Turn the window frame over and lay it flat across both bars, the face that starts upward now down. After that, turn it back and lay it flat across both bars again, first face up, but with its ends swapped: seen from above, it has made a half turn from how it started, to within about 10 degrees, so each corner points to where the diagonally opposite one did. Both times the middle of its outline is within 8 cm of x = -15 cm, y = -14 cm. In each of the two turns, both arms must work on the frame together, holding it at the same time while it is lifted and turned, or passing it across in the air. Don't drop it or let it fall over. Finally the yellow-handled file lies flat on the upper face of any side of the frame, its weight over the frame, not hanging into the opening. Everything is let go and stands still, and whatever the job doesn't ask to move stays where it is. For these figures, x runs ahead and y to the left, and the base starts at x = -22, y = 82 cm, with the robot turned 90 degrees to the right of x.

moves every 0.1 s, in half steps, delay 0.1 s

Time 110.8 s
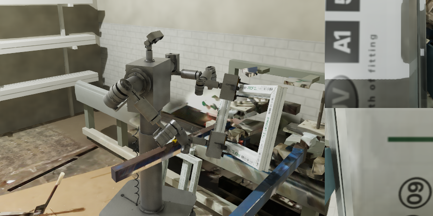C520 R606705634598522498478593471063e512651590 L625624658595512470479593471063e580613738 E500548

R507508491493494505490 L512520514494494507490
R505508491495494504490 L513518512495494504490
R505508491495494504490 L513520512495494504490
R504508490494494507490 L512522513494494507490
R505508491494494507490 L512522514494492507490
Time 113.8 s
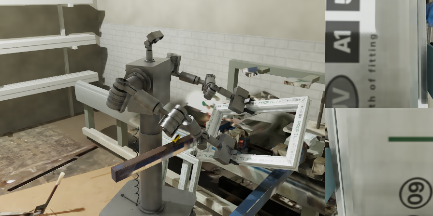C520 R608714621575563519462564434063e518625577 L642659678588548497463565434063e581627743 E500548

R498496490493494509490 L503526512494492511490
R500496494496496506490 L500518506496496506490
R500496494496496506490 L500518506494496507490
R494496491493496509490 L500524511494494511490
R494494491491496510490 L499526509492494512490
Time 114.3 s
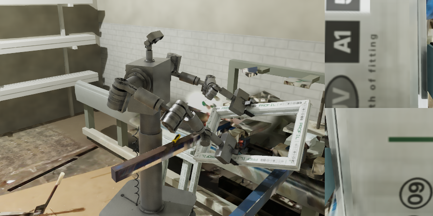C520 R607714619568571519460557429063e519620578 L643664681583555499461558429063e581629744 E500548

R494494491493494509490 L499526509492494512490
R494494491494494511490 L500528511492494512490
R498496494496496506490 L500516506494496507490
R498492496495498504490 L498516505496496506490
R489496494494496511490 L494524507493496509490
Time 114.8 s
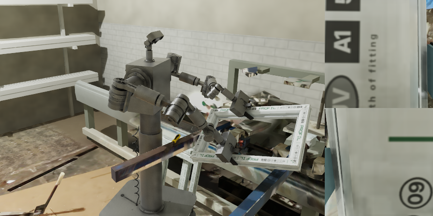C520 R605713618561577517458550424063e521613582 L643670683578563499459550424063e582631746 E500548

R488494492492496512490 L494528507492496512490
R491492493493496509490 L494528507492496512490
R493492492493496509490 L494528507492494512490
R496496495496498506490 L497516503496496506490
R495494498496498506490 L495516504496498506490
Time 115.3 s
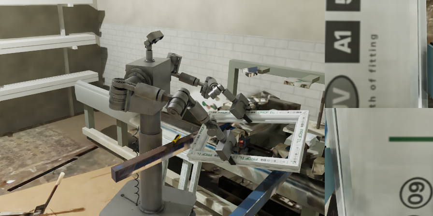C520 R602712616552584514456541420063e522607586 L641677684571570498457541420063e582633749 E500548

R487492495494498511490 L490524506494496511490
R487490495494498511490 L490528506492496512490
R490492496493498509490 L491526504492496512490
R488492496493498509490 L489526505494496511490
R492492497497498508490 L493520503494498507490
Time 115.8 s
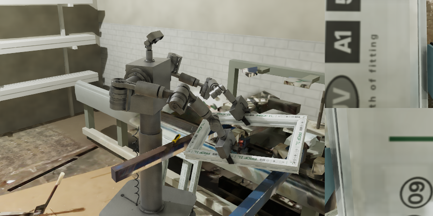C520 R598710614544589510455532417063e522603590 L639683686564576495455533417063e582636751 E500548

R490494497497498508490 L491520504494498507490
R486494497495498509490 L487524505494498511490
R485494495493498509490 L486526503494498511490
R485494495493498509490 L486526503493496509490
R486492497495500509490 L486526503494498511490
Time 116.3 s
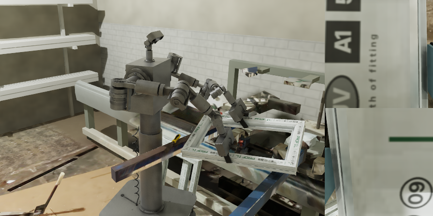C520 R595709613536593507454524415063e522600593 L636689687558581492454524415063e582639754 E500548

R486494497495500509490 L488526503494498511490
R488494496495498509490 L487524501495498509490
R487496499495498509490 L484524502495498509490
R485498500494500507490 L484526502495498509490
R485496500494500507490 L485526500495498509490
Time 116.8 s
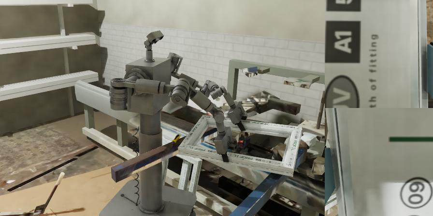C520 R590708612527596502453515413063e522598597 L633695687551585488453516413063e582642757 E500548

R486496497495500509490 L485526500493498509490
R487496499495500509490 L486524502495498509490
R487500501496500506490 L486524502496500506490
R486504502496502506490 L485524500494500507490
R485504500496502506490 L485526500495500509490
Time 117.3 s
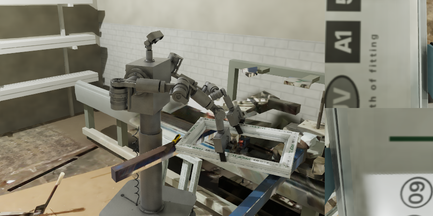C520 R586707612521598497452508412063e523598600 L629701687545588485453509412063e581645759 E500548

R487502499496500506490 L486526502497498508490
R487502499496500506490 L487524501496498506490
R489506500 L488524498495500504490
R489512500497500503490 L489526500498500505490
R491514499498500505490 L489528500498498505490
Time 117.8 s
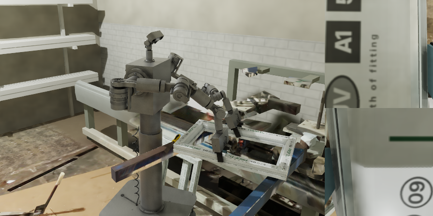C520 R583709612516599494452502413063e523598602 L626708687540590481452503412063e580649761 E500548

R494510500 L491520499
R496512502 L494520500
R496518502499502503490 L496526500499500503490
R497516499 L496522502
R498512501 L498512501
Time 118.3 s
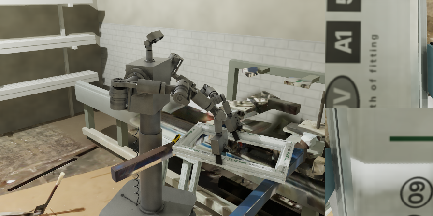C520 R582712611514599493452500412063e523602603 L625713687538590480452501412063e578651762 E500548

R498510501 L496512500
R500508500 L496512500
R500506500 L496510502
R498508501 L494510502
R498506501500502500520 L494508500501500502519
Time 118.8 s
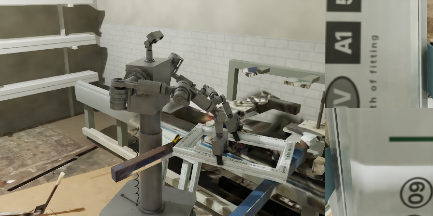C520 R583713611514599492452500412063e523603603 L626714687539590480452501412063e578652762 E500548

R500500500500500500520 L500500500500500500519
R500500500500500500514 L500500500500500500514
R499504498 L496504500
L496504500
L496504500
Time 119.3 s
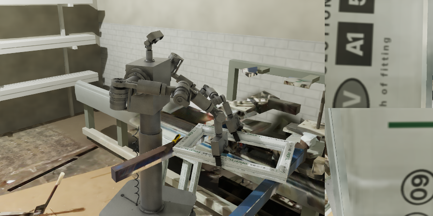C520 R582714612514599493451500413082e523603603 L626714687540590480456500410081e578652762 E500548

L496504500
L496502500
hold
hold
R494468502 L504470498
R491434504 L507438497498500496500
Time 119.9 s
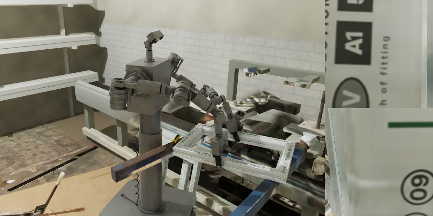C520 R581713612514599492451500413082e523602603 L626713687539590481455500411081e579651762 E500548

R491410506 L512416493496500495500
R490402506 L510408494498500494500
R497442503 L509446494
R500486500 L503488497
hold
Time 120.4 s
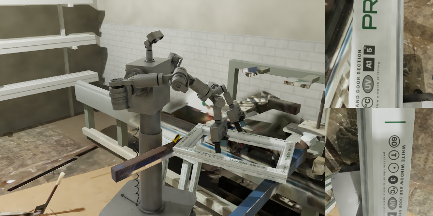C520 R580695613514599493451500413082e520586604 L628696686543588479454501411081e582645761 E500548

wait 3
B495500500
B491500500
B486500500
B483500500
B482500500
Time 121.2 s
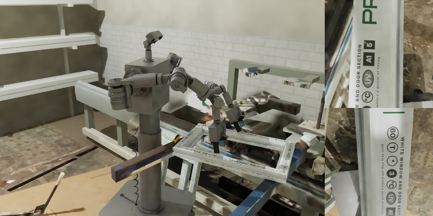C520 R577695614514599493451500413082e518586604 L626696687543588479454501411081e581645762 E500548

B482500500
B483500500
B483500500
B483500500
B482500500
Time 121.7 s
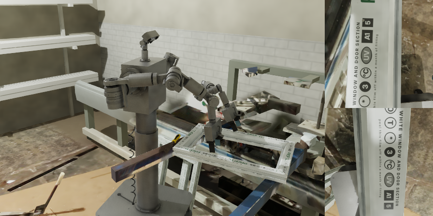C520 R572695616514599493451500413082e513586607 L621696689543588479454501411081e575645764 E500548

B482500500
B482500500
B482500500
B483500500
B483500500
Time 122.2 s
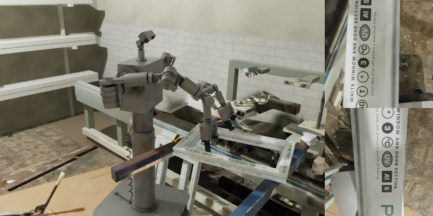C520 R566695619514599493451500413082e507586609 L615696691543588479454501411081e570645767 E500548

B487500500
B492500500
hold
hold
hold
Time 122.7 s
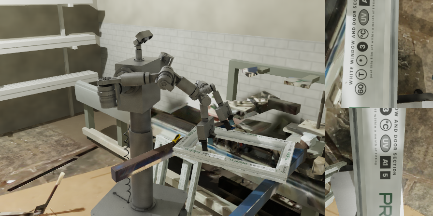C520 R563695620514599493451500413082e504586610 L612696693543588479454501411081e566644768 E500548

hold
L479498487501510502500e501498497
L425492455504534505500e499494487
L360486426507564508500e498488475
L300482417510590509500e496482465
L262482439514606507500e494480459
L246486476517616506500e493478455
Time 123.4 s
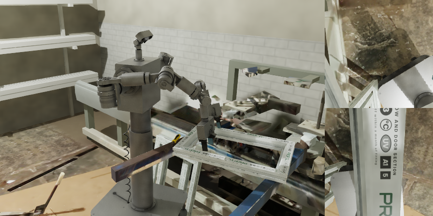C520 R563695620514599493451500413082e504586610 L575694678520592468413502450081e565642763 E500548

L264490518518614501500e491476456
L302494548515600500500e492480464
L351498558513578501500e492484471
L417500540509546501500e495490483
L474500515503516501500e498498494
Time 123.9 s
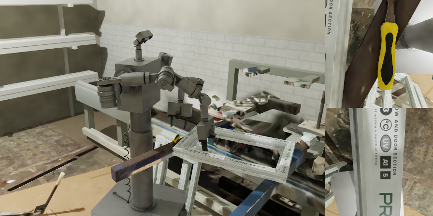C520 R563695620514599493451500413082e504586610 L522692686491597477407500538081e563637753 E500548

L496498502
hold
hold
hold
L503512503500500500476
L504524505500500500476
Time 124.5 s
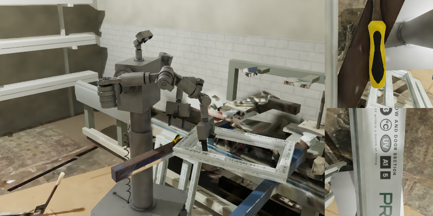C520 R563695620514599493451500413082e504586610 L521693687490597478409500542074e563637753 E500548

L502528506500500500490
L502522506
L502522504
L503526503
L502526504
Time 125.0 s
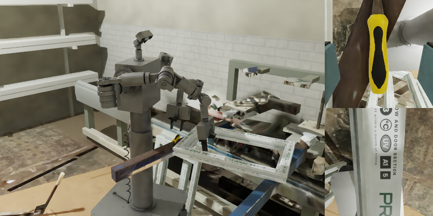C520 R563695620514599493451500413082e504586610 L521699688490597478409500542058e563641755 E500548

L502520504
L501522502
L500526500500498500500
L501528502
L501522502
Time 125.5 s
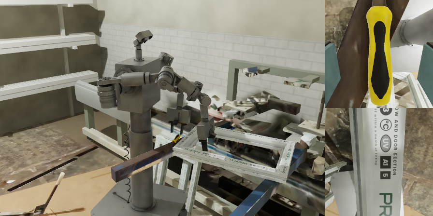C520 R563695620514599493451500413082e504586610 L522705688490597478409500542058e562645757 E500548

L500520500
L499524498
L499524498
L498524496
L497526497
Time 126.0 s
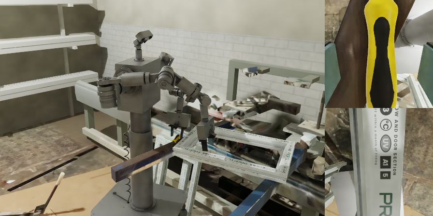C520 R563695620514599493451500413082e504586610 L522712688490597478409500541058e560648758 E500548

L497522497
L499516498
L499508498500500500460
L500502500500500500460
L500500500500500500460
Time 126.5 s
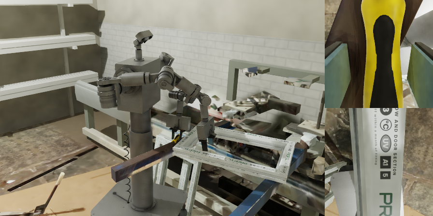C520 R563695620514599493451500413082e504586610 L522716687490597478409500541034e559650758 E500548

L500500500500500500473
L500500500500500500473
L500500500500500500473
L500476500
L500452500
L500434496
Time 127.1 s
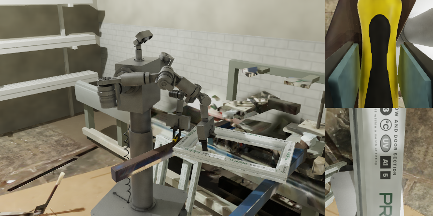C520 R563695620514599493451500413082e504586610 L522713688490597479409499541027e560648758 E500548

L498426496
L500418494
L499416492
L500452494
L501488497
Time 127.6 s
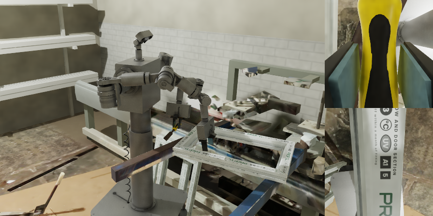C520 R563695620514599493451500413082e504586610 L521693686490597478409500541027e563638753 E500548

hold
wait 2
L511500500e503496503
L538502502502504499490e512490514
L569504504504506498490e520482528
L588502505502506499490e526476537
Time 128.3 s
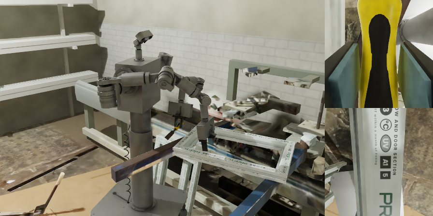C520 R563695620514599493451500413082e504586610 L526693687489597480410499544027e565635755 E500548

L594496507500506500490e526474541
L581492508497504499490e521478537
L554494504e514486524
L520498502e505494507
L504500500
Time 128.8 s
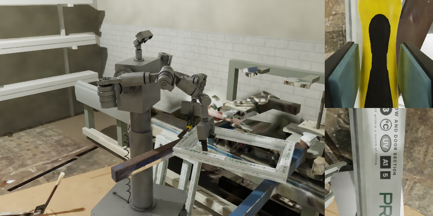C520 R563695620514599493451500413082e504586610 L545692688489597479412500547027e570631763 E500548

hold
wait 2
L500512500
L500524500
L499526503
L499526503
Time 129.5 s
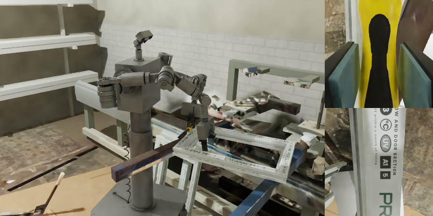C520 R563695620514599493451500413082e504586610 L545695688489597479412500548027e569632763 E500548

L500528500
L500520500
L500516500
L500518500
L498516501
